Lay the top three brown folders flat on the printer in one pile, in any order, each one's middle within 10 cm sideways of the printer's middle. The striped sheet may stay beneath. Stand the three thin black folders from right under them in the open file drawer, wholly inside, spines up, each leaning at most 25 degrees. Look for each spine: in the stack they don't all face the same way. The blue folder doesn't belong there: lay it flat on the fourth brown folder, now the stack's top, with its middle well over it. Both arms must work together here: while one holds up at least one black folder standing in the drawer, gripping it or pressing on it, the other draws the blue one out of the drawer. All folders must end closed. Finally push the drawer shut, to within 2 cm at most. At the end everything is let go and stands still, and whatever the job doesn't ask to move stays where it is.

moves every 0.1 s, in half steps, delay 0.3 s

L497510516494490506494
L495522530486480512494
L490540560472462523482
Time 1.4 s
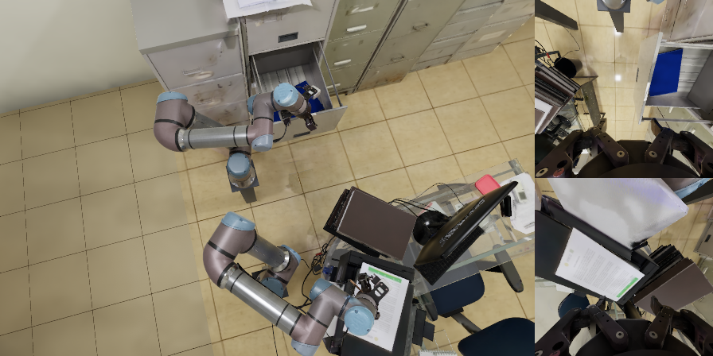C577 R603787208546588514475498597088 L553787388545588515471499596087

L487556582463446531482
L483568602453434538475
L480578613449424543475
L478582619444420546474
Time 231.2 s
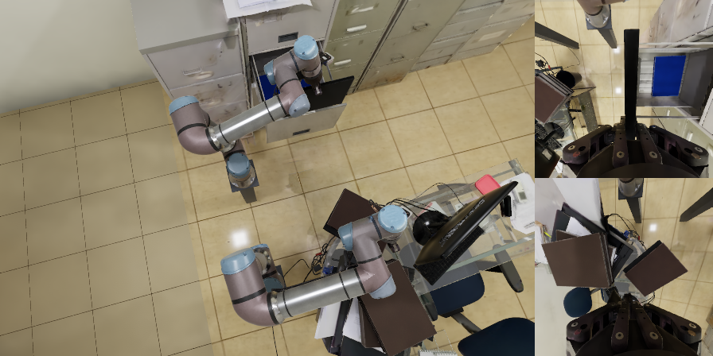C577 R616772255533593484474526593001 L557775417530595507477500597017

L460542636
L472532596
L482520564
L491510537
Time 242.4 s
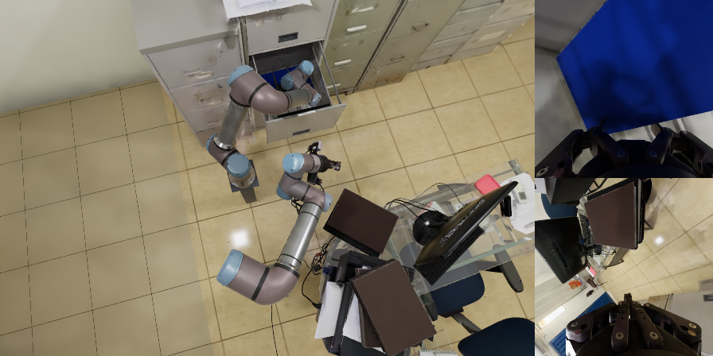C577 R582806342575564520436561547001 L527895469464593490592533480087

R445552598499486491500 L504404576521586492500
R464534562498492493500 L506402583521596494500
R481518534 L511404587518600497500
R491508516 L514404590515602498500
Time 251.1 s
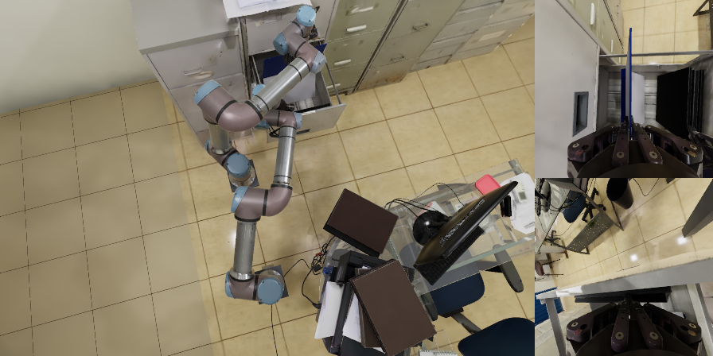C577 R533850424549586511413549508000 L538805480495598517527518405004

R501510498 L519386439506500500495
R501510498 L515358450512500502495
R501510498 L512332462516500503495
R501510498 L508314467518500503495
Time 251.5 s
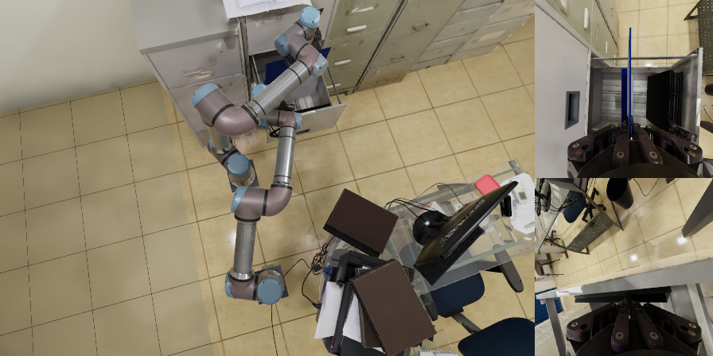C577 R533850424549586511413549508000 L541797469495599515527515405004

R501510498 L509306465522500505495
R501510498 L509304463525500506495
R501510498 L512304455531500508495
R501510498 L514308448537500509495
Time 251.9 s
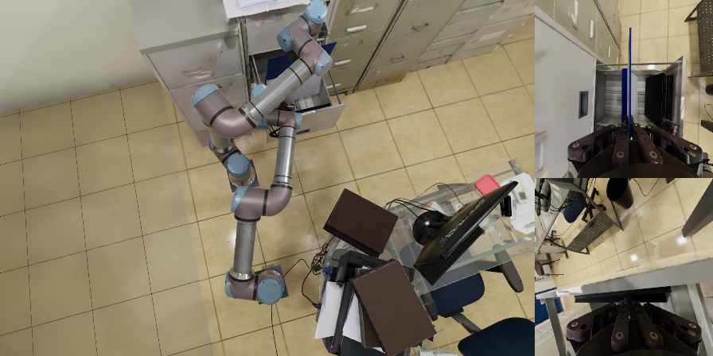C577 R533850424549586511413549508000 L542779464494598520526521406004

R501510498 L516312442541498510495
R501510498 L516314440545498512495
R501510498 L515336446541500510495
R501510498 L515358452537500509495
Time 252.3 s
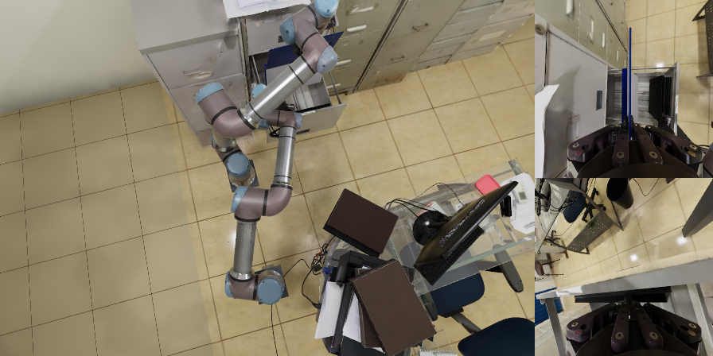C577 R533850424549586511413549508000 L544756458491595531525532409004

R501510498 L510402468525500506495
R501510498 L508436481518500503495
R501510498 L505464491510500501495
R501510498 L503482499
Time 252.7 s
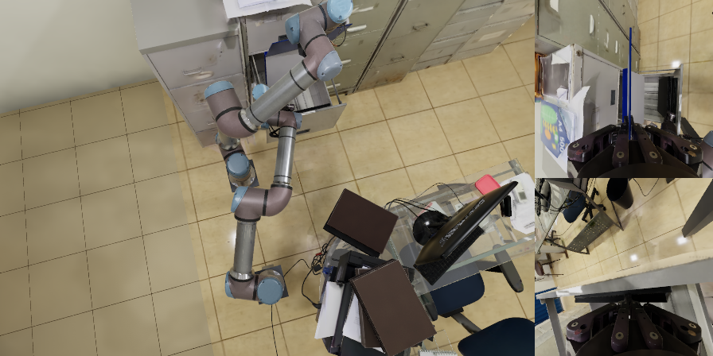C577 R533850424549586511413549508000 L546736451486588546523548415004

R501510498 L502490501
R501510498 L501494503
R501510498 L501496503
R501510498
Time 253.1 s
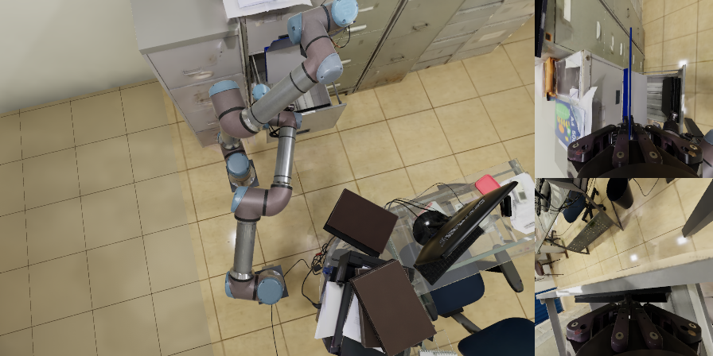C577 R533850424549586511413549508000 L546731449485585550523552418005

R501510498
R501510498
R501510498
R501510498
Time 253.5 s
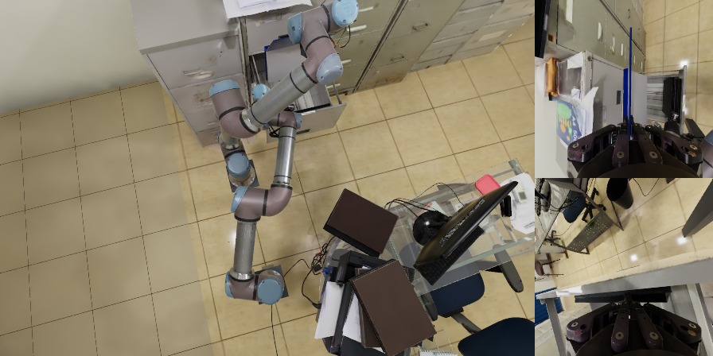C577 R533850424549586511413549508000 L546730450485585551523553418005

R501510498
R501510498
R501510498
R501510498
R501510498
R503488499
R503464499
R520432504505502491500
R536404511512504481500
R550388515518506474500
R560376516522506469500
R562390494527506475500
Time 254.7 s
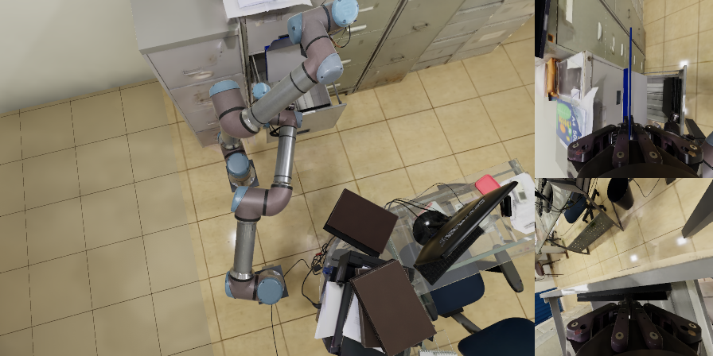C577 R534846424550586511413549508000 L546730450486585551523553418005

R562412469527504481500
R569438427529502488500
R577456394531502495500
R586464357530500497500 L509498478500508500495
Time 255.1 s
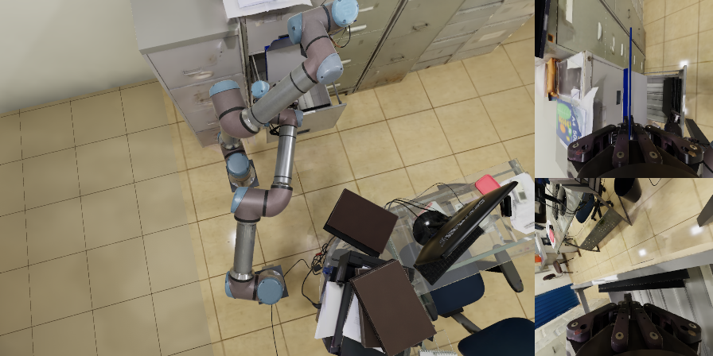C577 R540834426559579517420557515000 L546730450486585551523553418005

R595466328529500501500 L519498458498516499495
R602462303525500499500 L538494418498530499495
R608458286523500501500 L554492385496544499495
R611450275518504501500 L568492355496554499495
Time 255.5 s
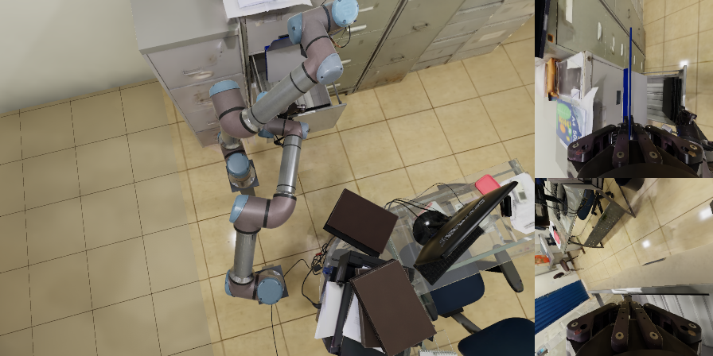C577 R550827415562574525422558522000 L547730449486585551522553418005

R611442268516506501500 L575492339496560499495
R610428264511512504500 L581494326496568501495
R607416263511516505500 L583494320494572500495
R603400262508522509500 L585498313493580502495
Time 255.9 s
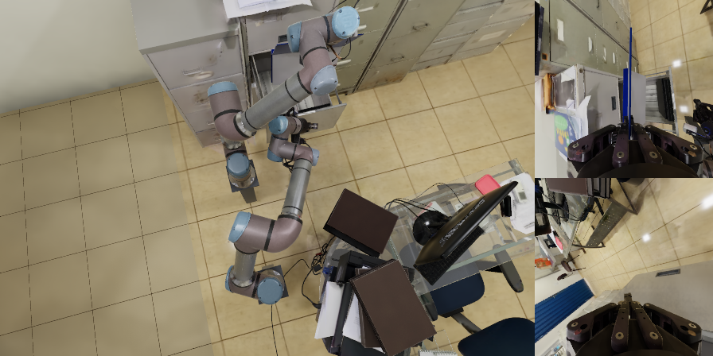C577 R563822391562572532422555528000 L552729437494585552509552415005

R599390260505528512500 L587500307493586502495
R595382259502532513500 L586506303492594504495
R593378259502534515500 L586508303492600506495
R593374259502536515500 L584512302490602505495
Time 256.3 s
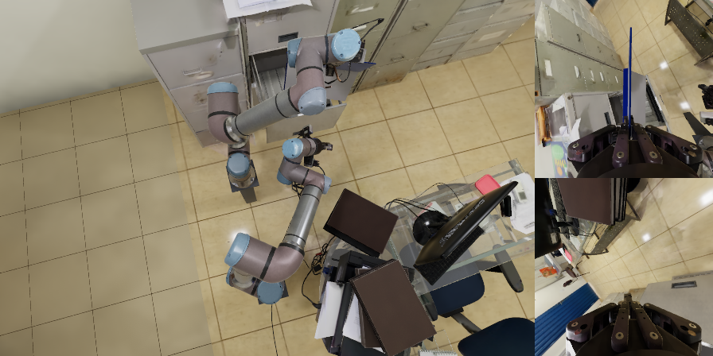C577 R576812362562571532422552536000 L562729416509587549483550415005

R591372258502536515500 L582514303489604507495
R591372260502536515500 L575516305491606508495
R591372260502538515500 L568518307491606510495
R589376258501538517514 L555520308493606510495
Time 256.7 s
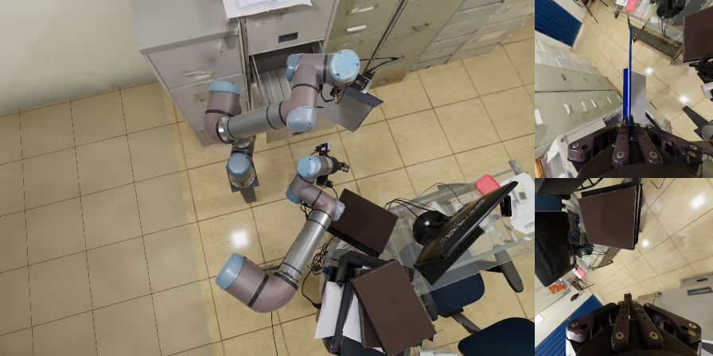C577 R588798333562575524425547547000 L573730392525589539450546427005

R587376257503540518505 L546522309492606512495
R584382254503540518514 L531526311494606513495
R581386251503542518513 L520528312495606515495
R578394248503544518515 L510532313497606516495
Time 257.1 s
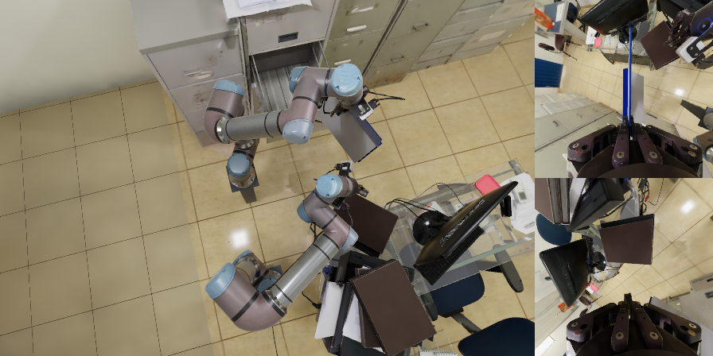C577 R600783304560579514431542558001 L581732369535591523421541454005

R576400245502546520521 L501536314497606518495
R573408244502550520531 L497540319499602516495
R569416241504550522531 L498544324499596516495
R566422240504552522538 L506550339498580512495
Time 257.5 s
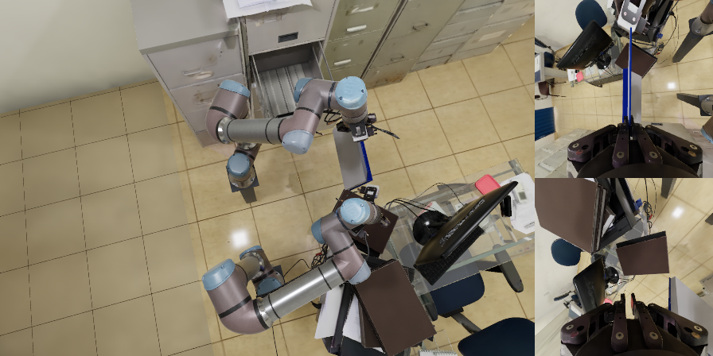C577 R611769274555583505439537570014 L584735347535594505407535492005

R564426237503554524537 L514554354499568510495
R561434249504552522539 L520552374498552506495
R557438262502550521535 L523552392499540504495
R547448301503542518529 L519538424499526502495
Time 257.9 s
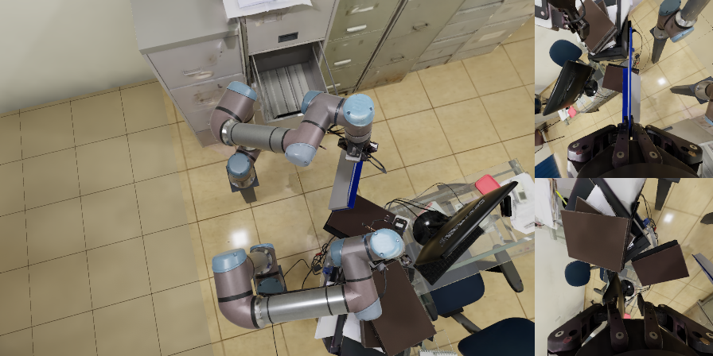C577 R620759243548588495452531582043 L584740327528596492409529529005

R538458336502534515523 L513526450500516500495
R524472388501522511510 L509516471498508499495
R515482431500514506507 L505508483
R507490463501508504500 L503504490
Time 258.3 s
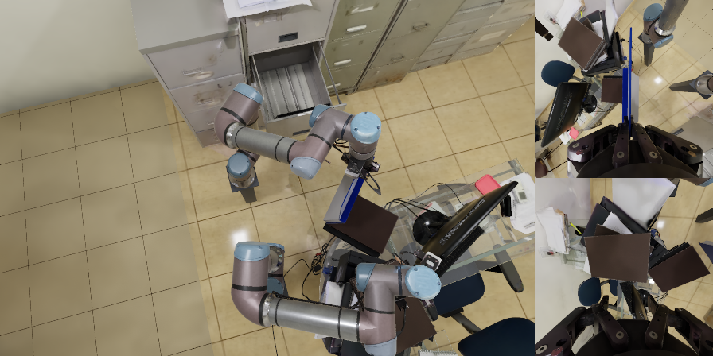C577 R627751215538592487467526591079 L586746314524596488415527545005

R503494482 L500502492
R502498492 L500500494
hold
hold
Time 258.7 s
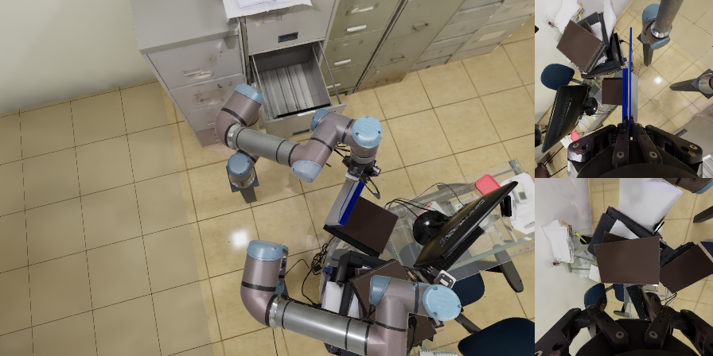C577 R629749205534593485473525593088 L587748312524596487416527547005

hold
hold
hold
hold
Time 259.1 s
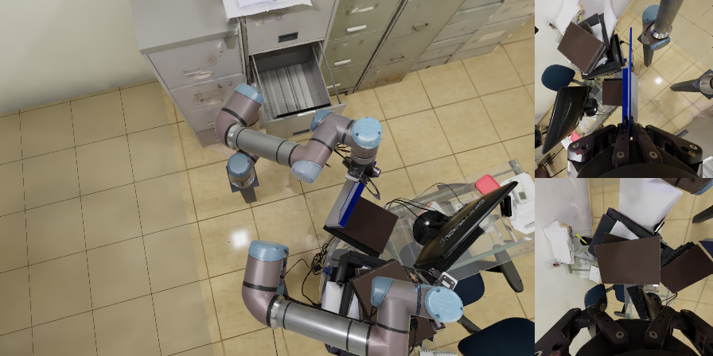C577 R630749204533593484474525593088 L587748311524596486417528548005

L507514498
L514530494
L524546491
L531556487
L541550481
L547542477
L555534471
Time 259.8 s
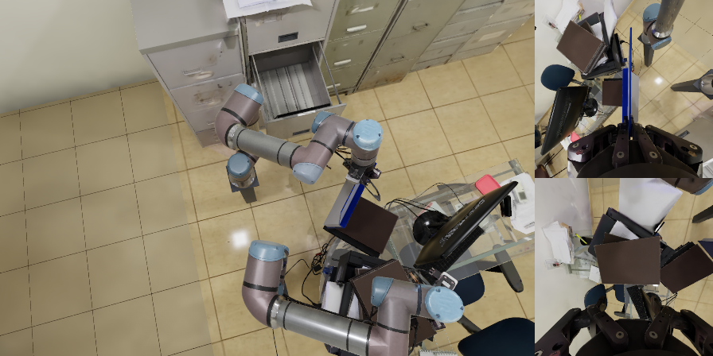C577 R630749204533593485474525593088 L588750310524596486416528547005

L560530468501500498495
L568528462499500496495
L576526458498500493495
L588534452497500491495
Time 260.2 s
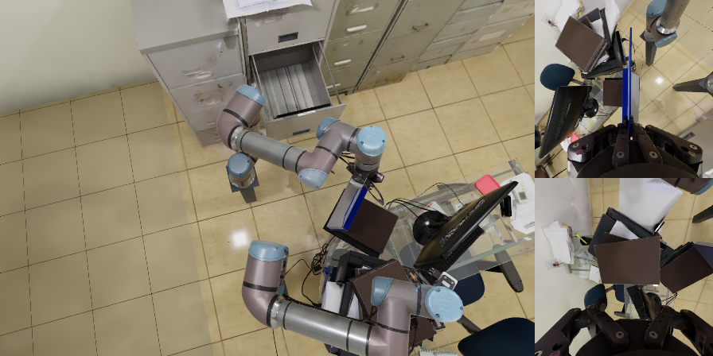C577 R630749204533593485474525593088 L594756307524596486416528547005

L596542448495500490495
L606560443495500490495
L611576438495500490495
L611598440495500490495
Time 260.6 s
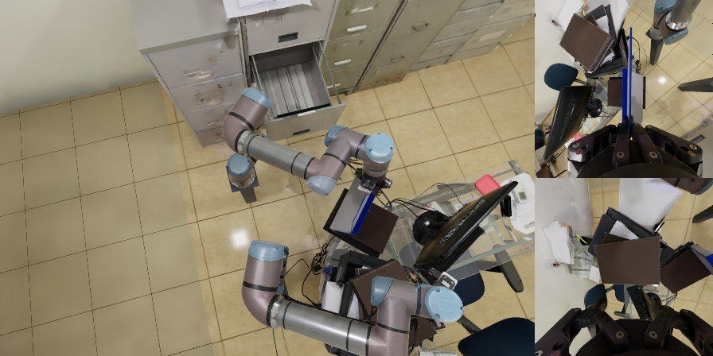C577 R630749204533593485474525593088 L602758302527595485417531547004

L608616441493500489495
L595634450492500485495
L583648456489500482495
L563652467488500479495
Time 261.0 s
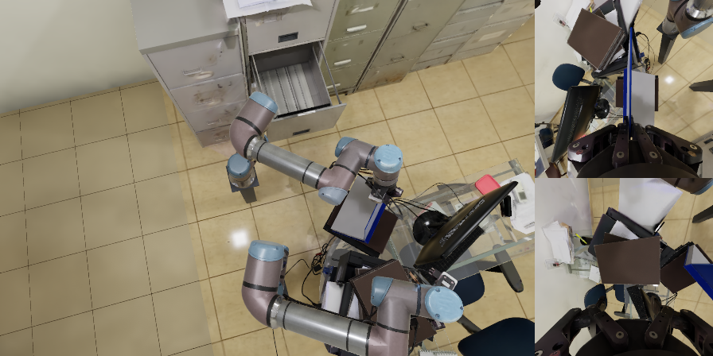C577 R630749204533593485474525593088 L615766295532593482419536546004

L548654475488500477495
L532648485488500479495
L521638492489500480495
L509622497489500480495
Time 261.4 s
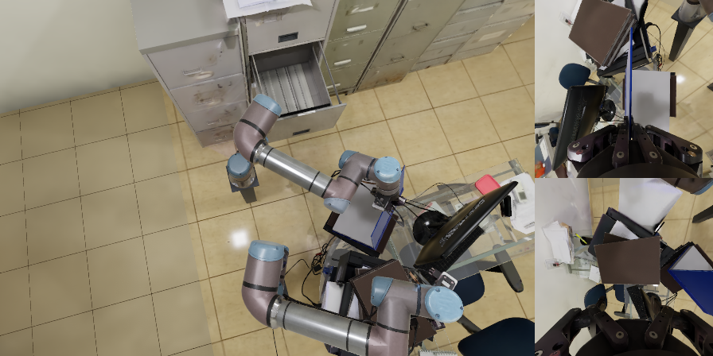C577 R630749204533593485474525593088 L626782289538590478422544544004

L504610501491500482495
L499598504493500483495
L494588505492500485495
L494564505495500490525
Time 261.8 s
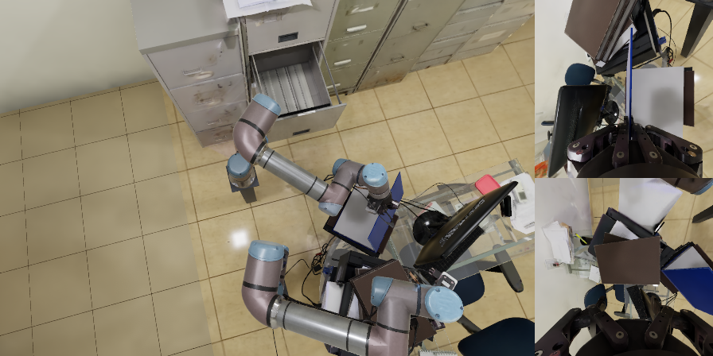C577 R630749204533593485474525593088 L629799287546585474426553542004

L495542503496500492525
L497524503499500497525
L497512501499500497525
L497512501500500500512
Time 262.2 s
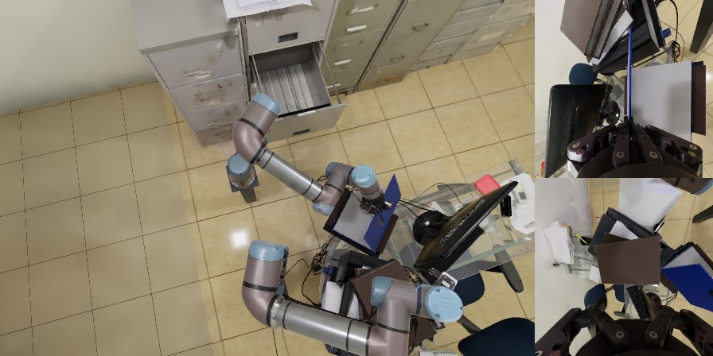C577 R630749204533593485474525593088 L629809288551581471430559540004

L497510501
L499508502
L499504502
hold
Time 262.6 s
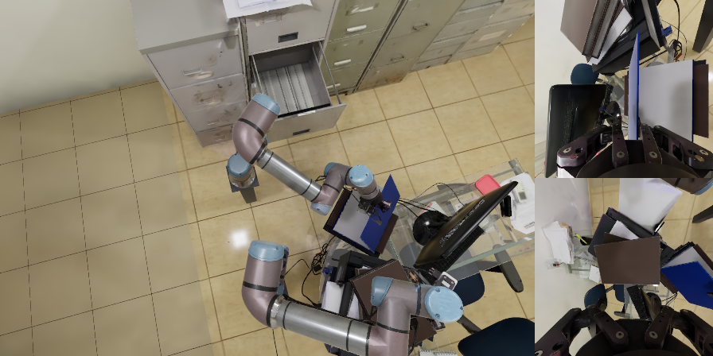C577 R630749204533593485474525593088 L629810288553580470431560539029

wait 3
L487516507496500492500
L477532514492500485500
L457558524485500472500
L441574534480500462500
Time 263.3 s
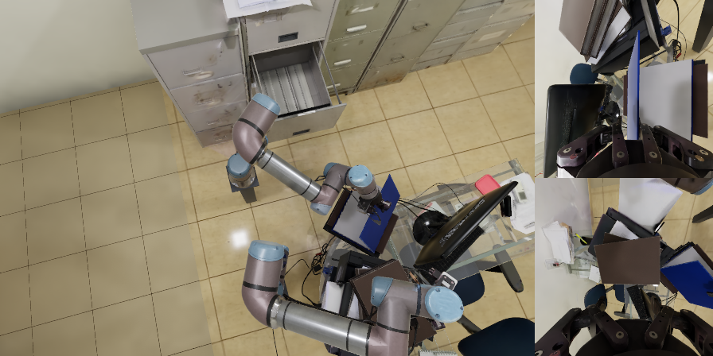C577 R630749204533593485474525593088 L628811288552580470431560539029

L432594536477500459500
L429606539476500457500
L434608536478500462500
L442610532483500467500
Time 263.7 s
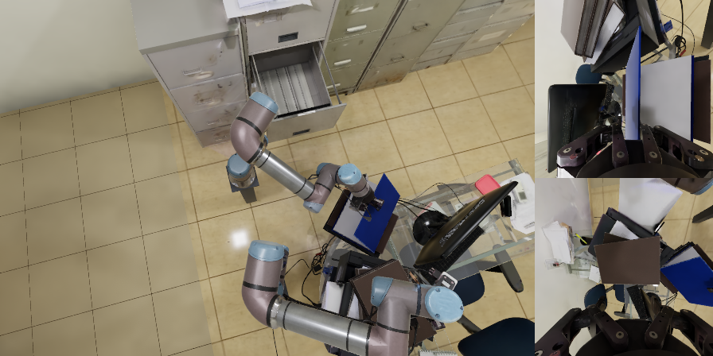C577 R630749204533593485474525593088 L624818290559573466436568536029

L452602525486500477500
L461592519491500482500
L473566513493500489500
L483544507496500492500
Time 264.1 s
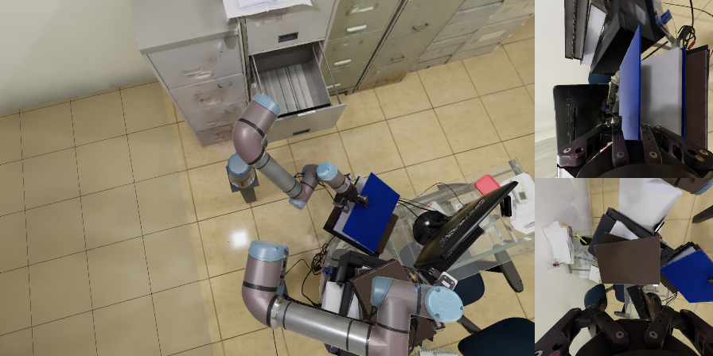C577 R630749204533593485474525593088 L617831295570559460449581529029

L475522513
L462508520
L447500528
L437494533
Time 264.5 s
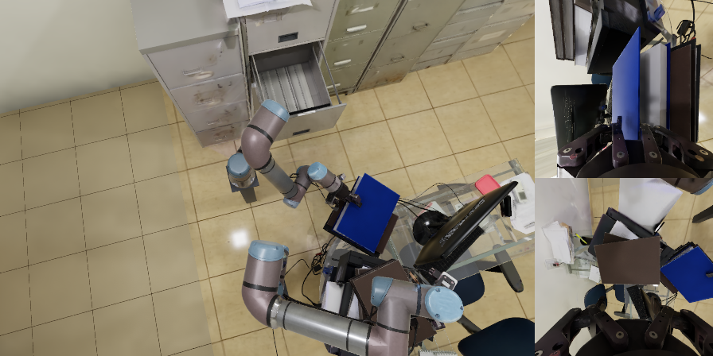C577 R630749204533593485474525593088 L614840296573554459453584527029

L427478540
L417466546
L417450546
L419440546
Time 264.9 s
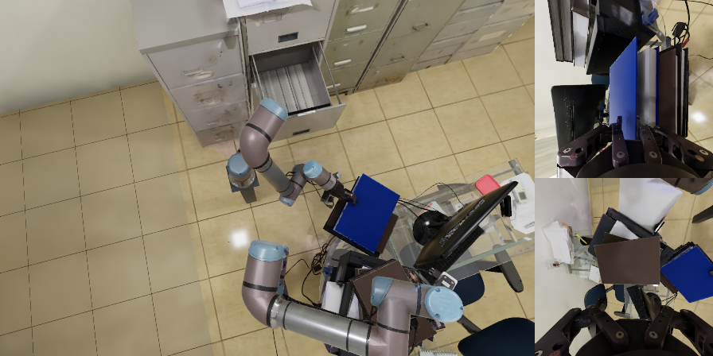C577 R630749204533593485474525593088 L608840300574553459454585527029

L439452534
L459466523
L477480512
L488490505
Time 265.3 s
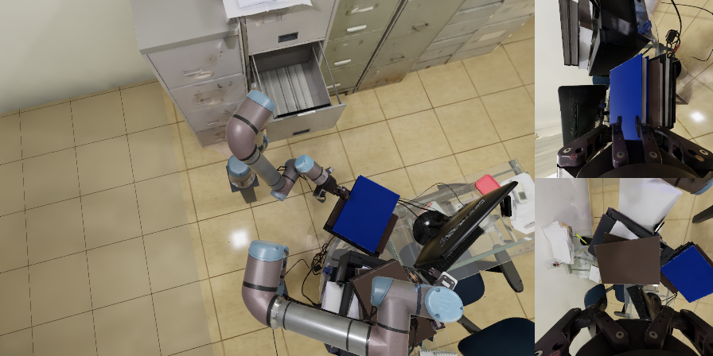C577 R630749204533593485474525593088 L599835305574553458454585526029

L493494502
L496498501
L498500499
hold
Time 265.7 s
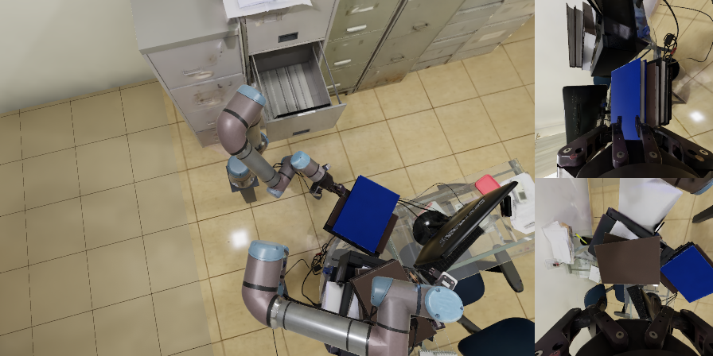C577 R630749204533593485474525593088 L595832307574553458454585526029

hold
hold
hold
hold
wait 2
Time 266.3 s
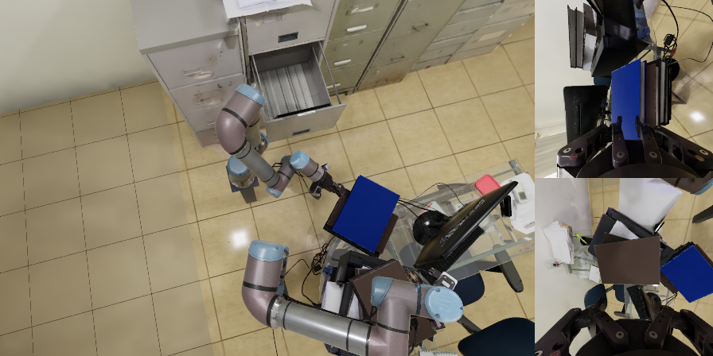C577 R630749204533593485474525593088 L594832307574553458454585526029

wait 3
L497494516492490500500
L491490531484478497500
L482482557472458496500
L473476580461440492500
L467470599452426492506
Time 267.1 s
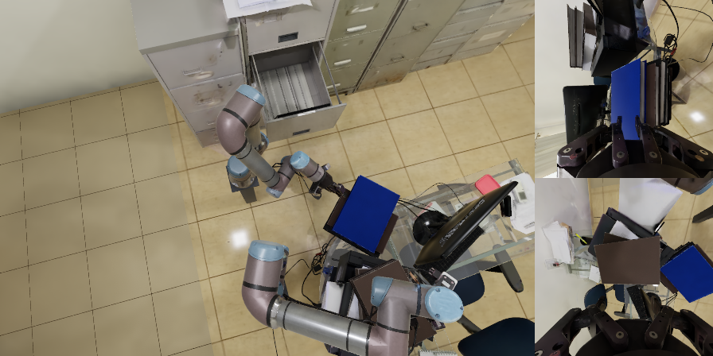C577 R630749204533593485474525593088 L595832307574553459454585525029

L463468612445418489506
L460466622441412488508
L457466625439410487508
L457466627439408487500
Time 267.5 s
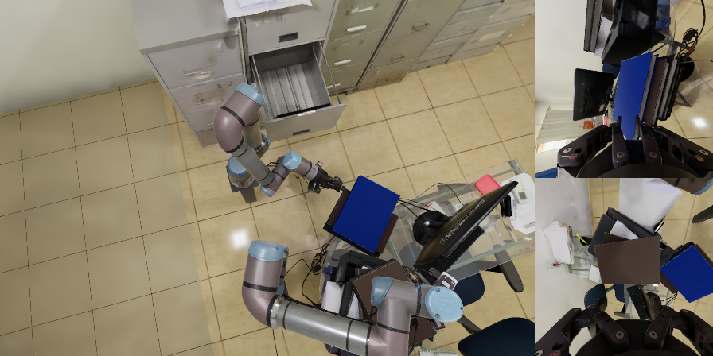C577 R630749204533593485474525593088 L592829316584546469453588502029

L456468629439408487500
L456474629439408487500
L454478628439408487500
L454486630440408486500
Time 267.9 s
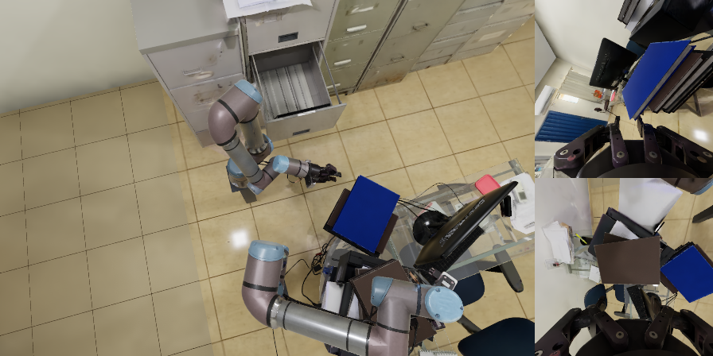C577 R630749204533593485474525593088 L588825330593537493463586464037

L454492630440406486500
L454500630441406486500
L453508632440406486500
L450516635438402485491
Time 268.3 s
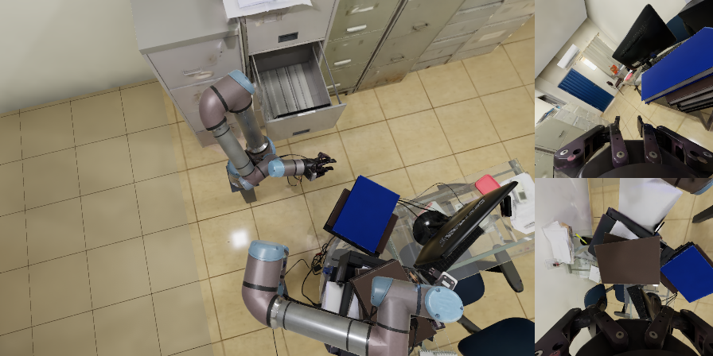C577 R630749204533593485474525593088 L582823346591536520486573433037

L448526643436398484491
L444536648436396484484
L441544651433394486484
L439550651433394486485
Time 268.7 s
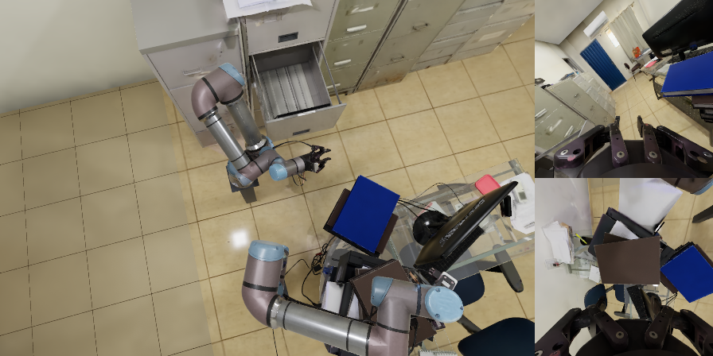C577 R630749204533593485474525593088 L578824359582539542515556419037

L441554643437398487486
L446556636438400489485
L447558632438402489486
L451556625442408491487
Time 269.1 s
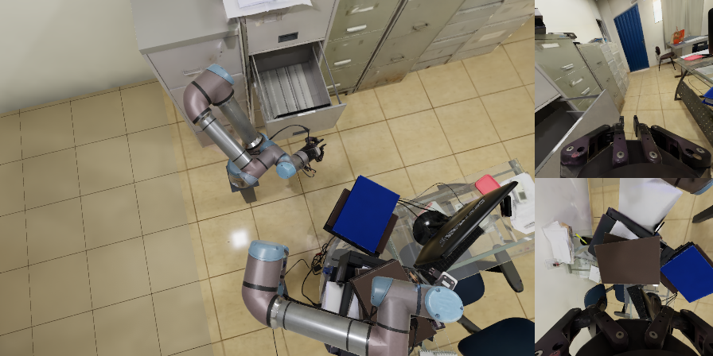C577 R630749204533593485474525593088 L572829376562549561552532421021

L452554621445414489487
L457550621457434491493
L460546622469450492493
L466536611480470496500
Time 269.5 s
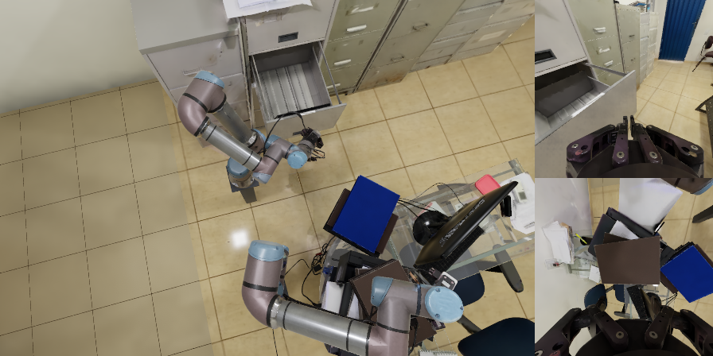C577 R630749204533593485474525593088 L565835392538564567582511443007

L471526600489482496500
L474516590494492498500
L476512585
L473506594
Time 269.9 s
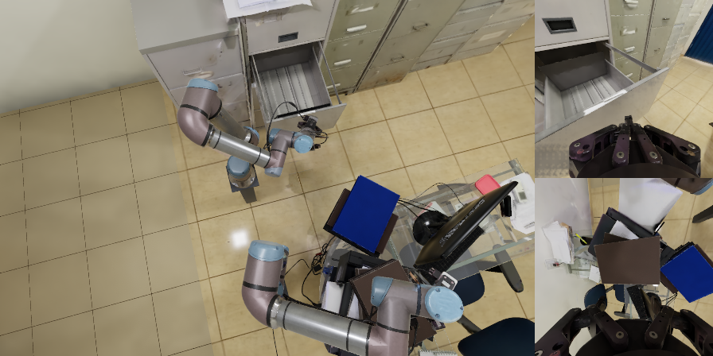C577 R630749204533593485474525593088 L561841407525573564593501463000

L471504608
L463504633
L457502652
L453502672
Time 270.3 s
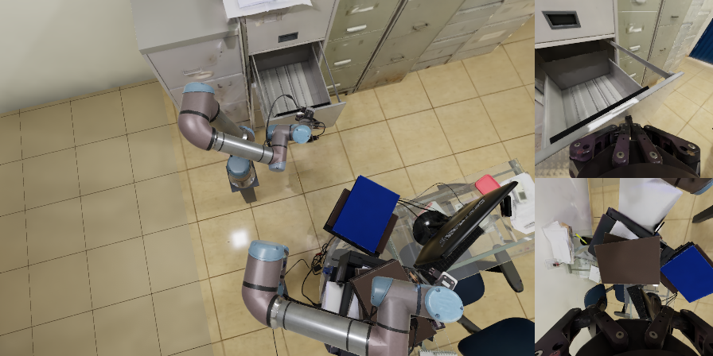C577 R630749204533593485474525593088 L558842417524574563594500465000

L452500684
L449500693
L448500697
L447498699
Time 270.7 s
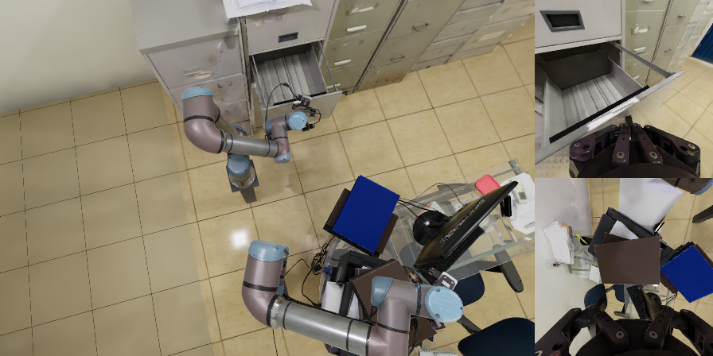C577 R630749204533593485474525593088 L554842434524574563594500465000

L445500701
L445500699
L445500699
L450500683
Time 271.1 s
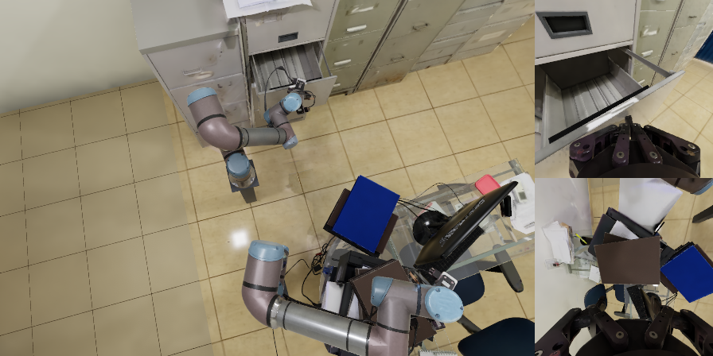C577 R630749204533593485474525593088 L549842457523574563594500465000

L454500670
L457500654
L460500643
L463500627
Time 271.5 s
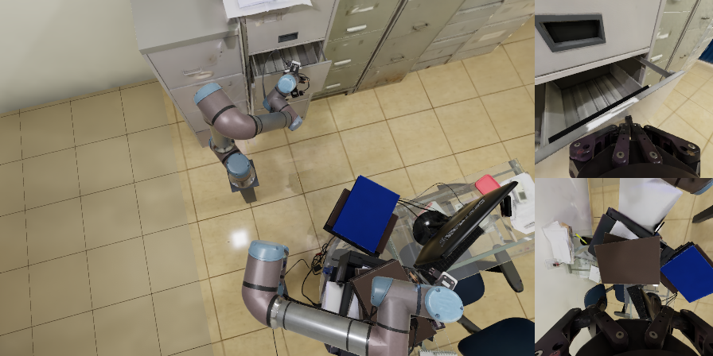C577 R630749204533593485474525593088 L543842481524574563594500465000

L467502613
L472502596
L475502580
L479502569
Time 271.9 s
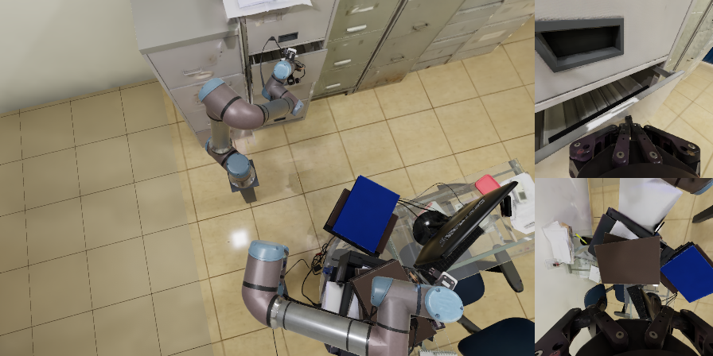C577 R630749204533593485474525593088 L538842498524574563594500465000

L481502561
L486502546
L489502530
L496498499
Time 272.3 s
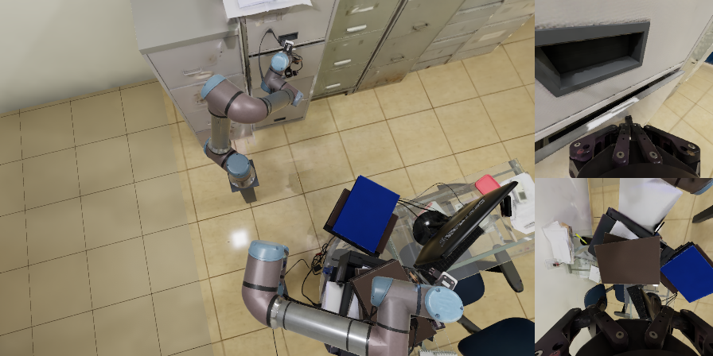C577 R630749204533593485474525593088 L536842508524574563594500465000

L504494472
L514482435500498500514
L523470405500500500507
L529448373500500500531
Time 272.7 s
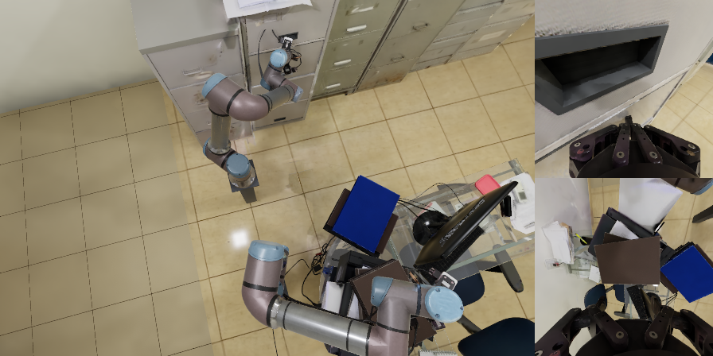C577 R630749204533593485474525593088 L535842512524574563594500465000

L533430351500500500531
L539414334500500500540
L540404324500500500540
L539404326500500500540
